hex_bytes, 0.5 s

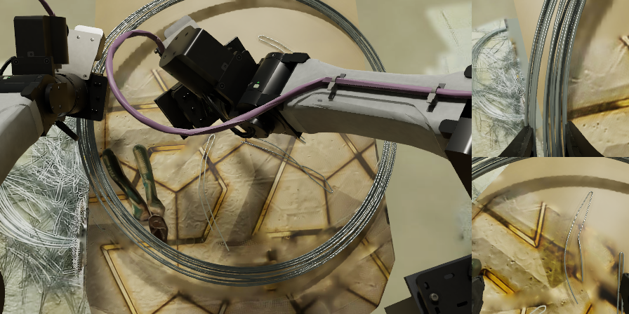R -113 722 364, -42 75 51, 77 0 64, 89. L -294 782 388, -2 88 47, 98 11 -17, 19. Camera 852, -7 94 33, 100 8 0

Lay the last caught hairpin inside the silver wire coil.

8087E37ED80B80B7F80007927F58C978D7F87C1DAA
